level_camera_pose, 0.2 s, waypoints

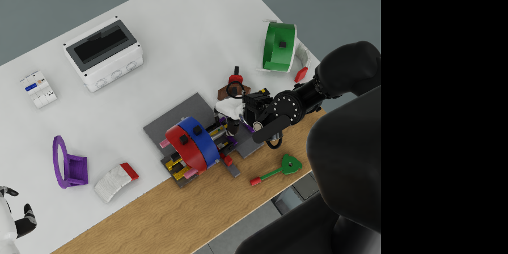R 88 1116 510, -52 72 -46, -57 10 81, 22, tips -110 116 151, -124 163 166, -106 114 121, -122 112 104, -143 110 95. L -343 882 246, 30 61 73, -66 -42 62, 25, tips 48 114 186, 51 175 197, 52 125 145, 71 130 131, 93 133 126. Camera 1173, 0 91 42, 100 0 0
R522779377448572454443510581022t500500500i500500500m500500500r500500500l500500500 L414720311530561573434458562025t500500500i500500500m500500500r500500500l500500500

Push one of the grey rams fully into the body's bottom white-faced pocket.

R522779377448572454442511581000 L414720311530561573434458562030t500501500i500499500
